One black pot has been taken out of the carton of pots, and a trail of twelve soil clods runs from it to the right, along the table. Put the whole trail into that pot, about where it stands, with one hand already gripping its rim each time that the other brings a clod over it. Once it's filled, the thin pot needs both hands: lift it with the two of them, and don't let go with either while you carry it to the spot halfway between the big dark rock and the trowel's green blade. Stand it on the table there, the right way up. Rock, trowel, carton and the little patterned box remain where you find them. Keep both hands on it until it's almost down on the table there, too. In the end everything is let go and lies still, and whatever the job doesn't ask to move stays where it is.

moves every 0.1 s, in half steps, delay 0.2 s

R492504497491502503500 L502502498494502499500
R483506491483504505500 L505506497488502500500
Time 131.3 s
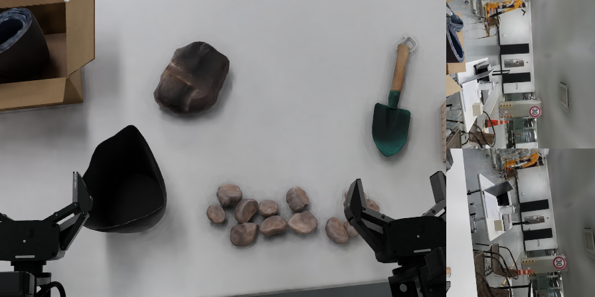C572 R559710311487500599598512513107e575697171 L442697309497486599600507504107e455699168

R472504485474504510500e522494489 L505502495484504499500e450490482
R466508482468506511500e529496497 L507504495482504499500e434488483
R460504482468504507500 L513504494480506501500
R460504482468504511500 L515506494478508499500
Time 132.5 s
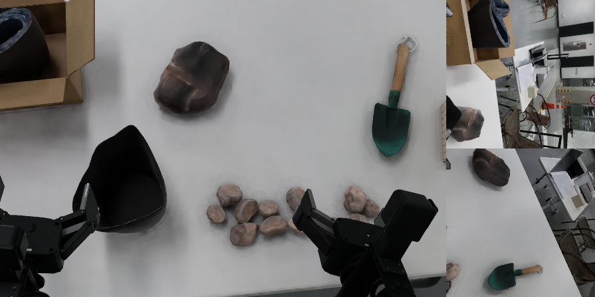C572 R541718301492561579593532484107e571700181 L447703306507531595600503492107e435695169

R467508491470506511500e503504557 L506496499482504499500
R467508489468506511500e505502558 L506500499480504501500
R469508489468506509500 L506498499480504499500
R467508489468506509500 L506496501480504499500
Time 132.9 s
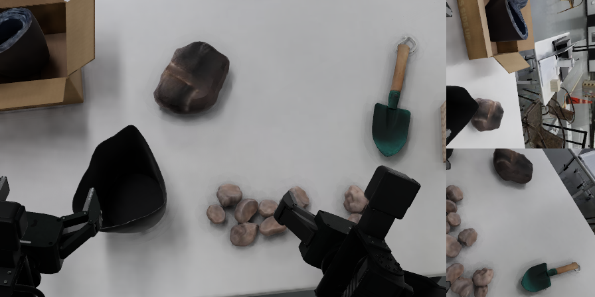C572 R534720297490580559589533470107e571701194 L448706304511549587599501487107e431696178

R465508488470506509500e505498545 L504496501482504499500e493502560
R471506491474504508500e665464607 L504494503486504500500e490498551
R481508493479502503500 L498500502488502500500
R505516493485500494500e639446595 L500498502494500499500
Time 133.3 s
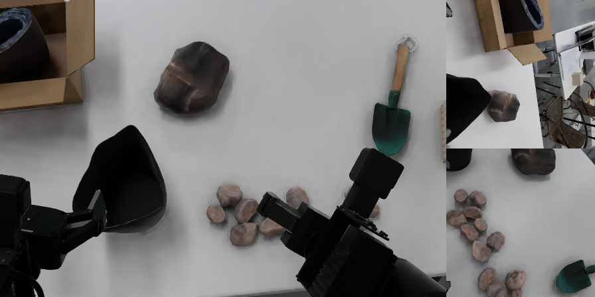C572 R525720294483589542584535459107e577699206 L450706303514561578599498483107e431697189

R507514495489500492500e568460559 L500500502494500499500
R491504494490500500500 L502504498492502501500e490494525
R489502494489502502500 L502500500492502501500e488494526
R491504494488502502500 L496502501492500501500
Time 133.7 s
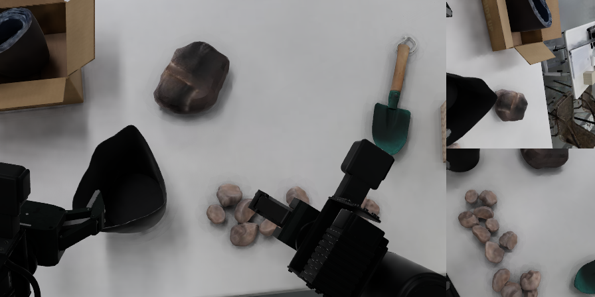C572 R524723292484593532584530455107e597692220 L451706303516565574598496482107e430697195

R490504496488502502500 L500500502492500499500
R496502501494502501500 L496502499494500499500
L493502503
Re510488512 Le488494500
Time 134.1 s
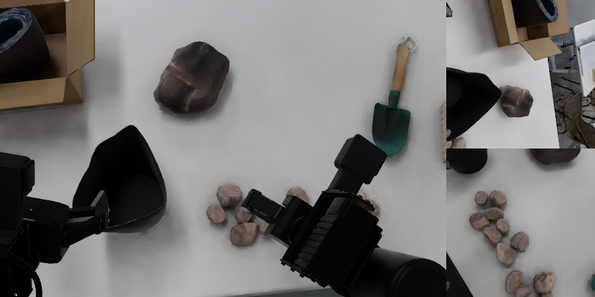C572 R522723291482595525583528451107e599689226 L451707303516569571598495482107e427695199

Re510488512 Le488494500
hold
hold
hold
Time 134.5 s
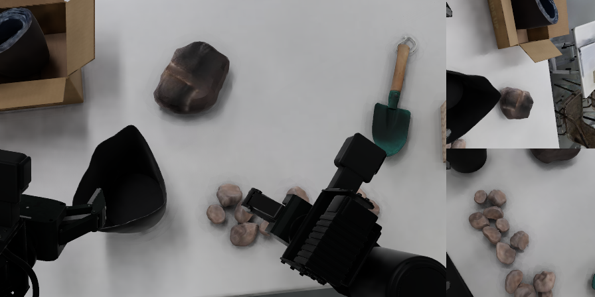C572 R523723292483595525583528451107e600688227 L450707303516569571598495482107e426695199

hold
hold
hold
hold
hold
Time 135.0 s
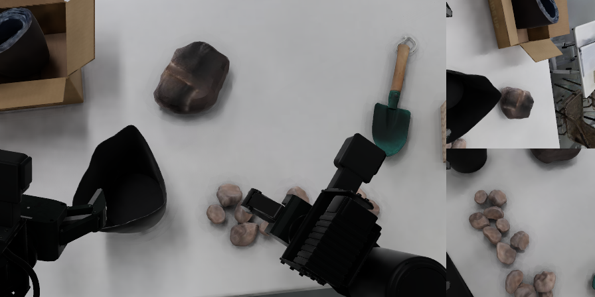C572 R523723291483595525583528451107e600688227 L451707303516569570598495482107e426695199

R489508502494504501460 L500514500500500500460
R479516507487510504460 L502526502500500500460
R466526513481516507460 L502538500498500502460
R461532516477518506465e463492541 L504542501498498502460e461480478
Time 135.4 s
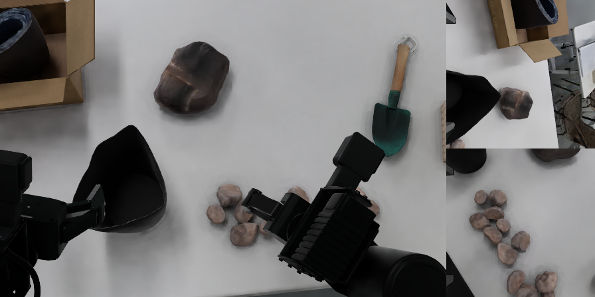C572 R521725292482596521581527447079e598688229 L451709304516569571598495482077e423693197

R457534517477518506478e464486545 L506548503498498500469e461480476
R460530524479518507489 L502558500498498502482
R456530519476518508500 L504550499498500500495
R456532519476520508500 L505544497
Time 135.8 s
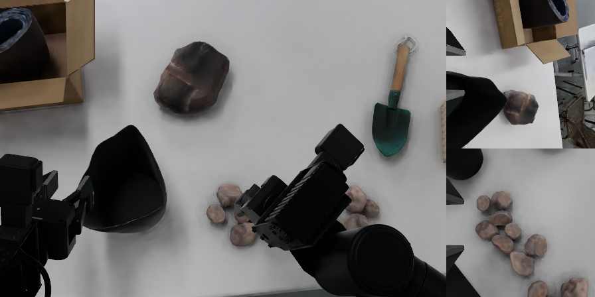C572 R512732295478597507571521433044e590687235 L451718305514569571599496484035e418691193

R461528518479518507500e464482537 L500536500
R467524515481514505500e476476539 L502530498
R479518517488510502500 L500522498
R484510510493506503500 L500512498
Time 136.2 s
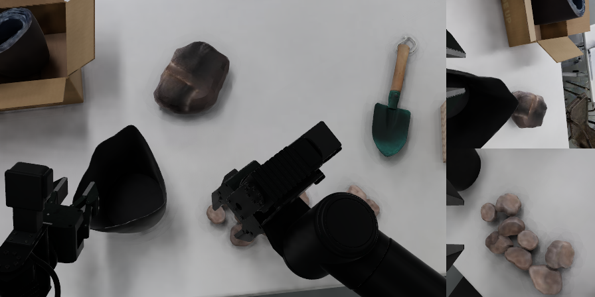C572 R505738298473596494561512421044e581686240 L452725305515569571599495484034e417691191

R487508506493506503500 L500510498
R487510508491508503500e498478526 L500510500
R485510506493506503500e501472531 L500512500
R496508512496504497500 L500510500
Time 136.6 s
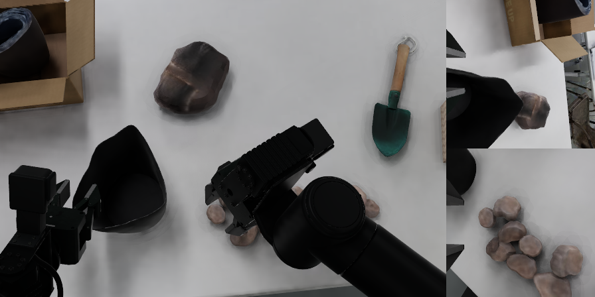C572 R501740299470595490557509418044e578684243 L452727305515569571599495484034e417691190

R495508507494506499500 L500510500
R489508504494506501500 L500510500
R487508504493504503500e495480521 L498510500
R491504505e503480521 L498506498500500500466
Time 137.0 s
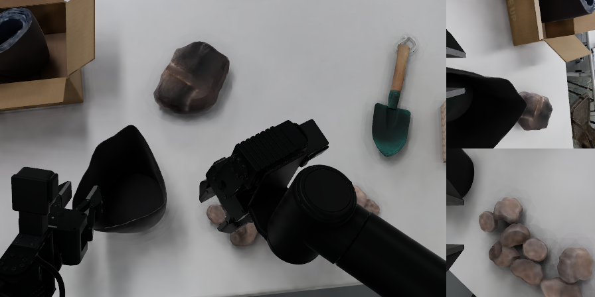C572 R499742301469594488553506416044e577680247 L452729305515569571599495484034e417690190

R507500509 L500502498500500500466
R506502503 L500500500500500500479
R502502500 L500498500500500500492
L500498500500500500492
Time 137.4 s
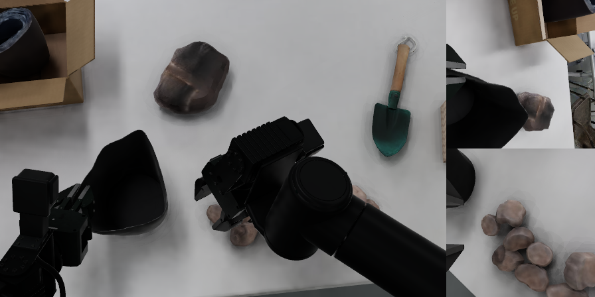C572 R498742301468594486552505415044e576678249 L452730305515569570599495484009e417690189

L500498500500500502492
hold
hold
hold
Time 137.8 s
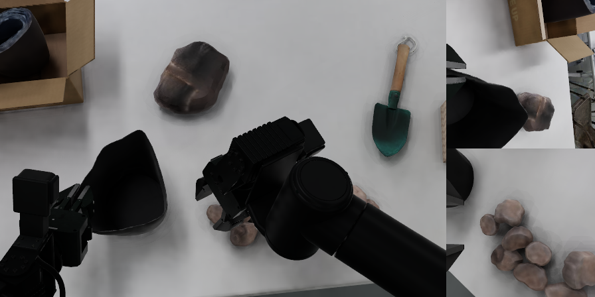C572 R498742301468594486552505415044e576678250 L452730305514570570599496484009e417691189

hold
R505514505500492500500 L511492498504500511492
R511526510500482500500 L521484493507500521492
R510538512500478498500 L532482489507502521492
R507542509500480498500 L530486491505502517492
R503534507500486500500e483484516 L524490492504502513492
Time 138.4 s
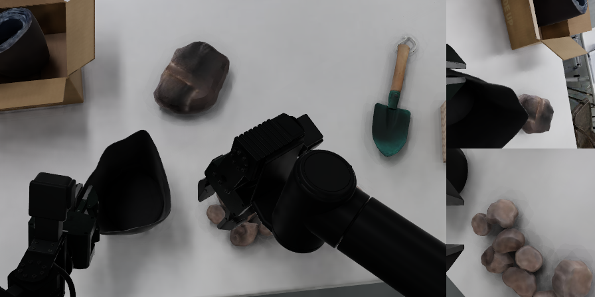C572 R500747303470594483561505421044e575677251 L454727304505568573598508485009e419691190

R500526502e488488510 L519492495504502511492
R498522500 L515494496503500509492
R493520495 L513496496501500506492
R493516495 L511498496501500506492
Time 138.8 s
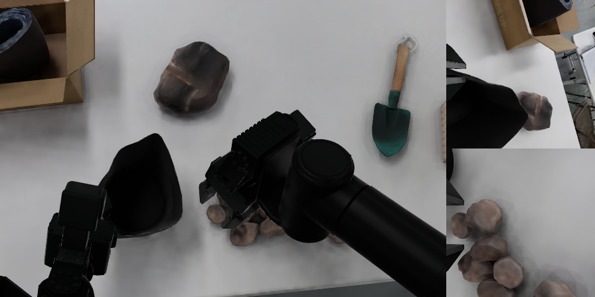C572 R500753303471594481566505425044e571675253 L458725303500566575597517485009e421692190

R495516495 L509498497501502506492
R495516493 L509498497501502504492
R495516493 L507498497501500504492
R495516493 L507498497501500504492
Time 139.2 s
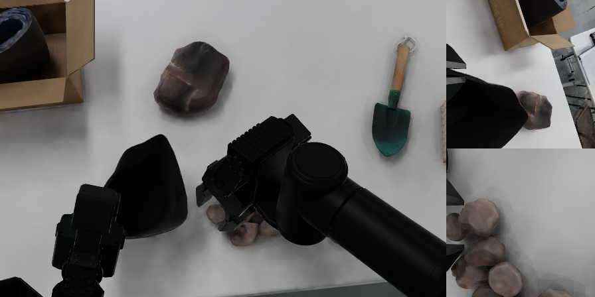C572 R499756303471594481566505425044e569675253 L459725302498565576597521485009e422693191

R497510495 L505500497
R498504498500498500460
R498502498500498500460
R498502498500500500468
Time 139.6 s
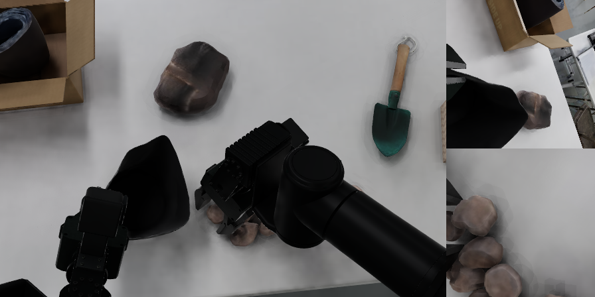C572 R498758302471594481566505425038e568675252 L460724302496564576596523485009e422693191

R500502498500500500469
R500500500500500500469
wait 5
R506480503
R511460508
R520430515506508503490
R523408520511516508490
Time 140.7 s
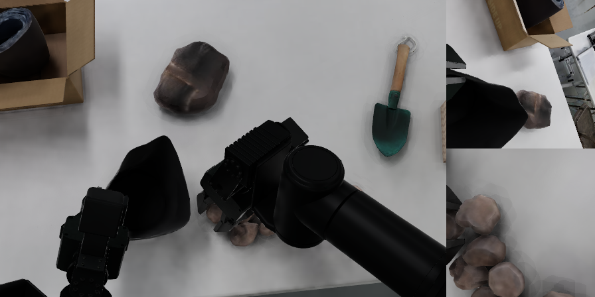C572 R499756302471594480566504425031e570675252 L460724302496564576596523485009e422693191

R517398509513518510490
R511400496513518510490
R490398484514518512490
R479402478515518510490
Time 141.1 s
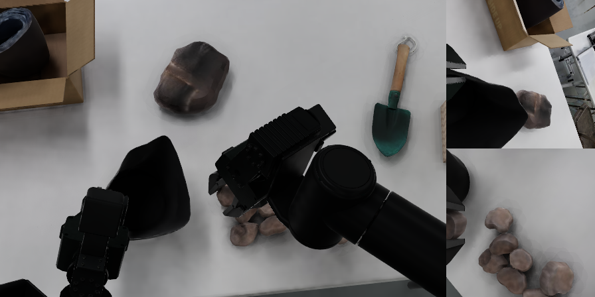C572 R502735305465593493555514418031e583675251 L460724302496564576596523485009e422693191

R449418476513518510490
R426434480512520512490
R415472484511514510490
R421508489507508507490e446506506
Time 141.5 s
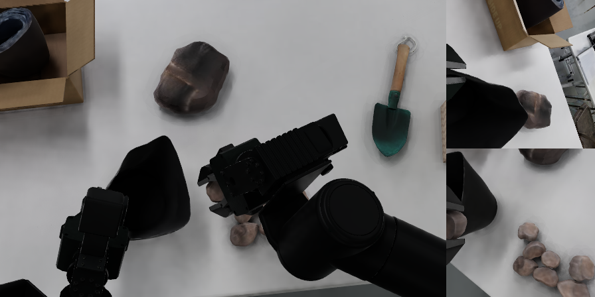C572 R494718302458590509539527412031e584677249 L460724302496564576596523485009e422693191

R440522495503506505490e457502503
R457534503
R464552508
R471562505
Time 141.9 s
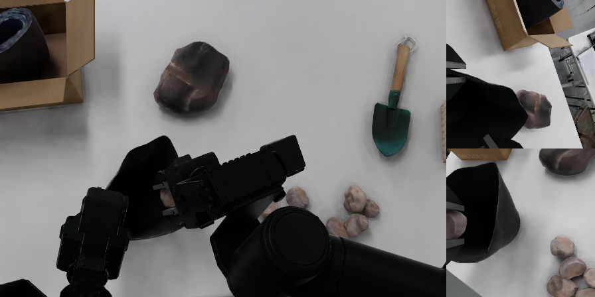C572 R481721302455588515534533412031e575678249 L460724302496564576596523485009e422693191

R469564503
R469562505
R471556503
R484536501
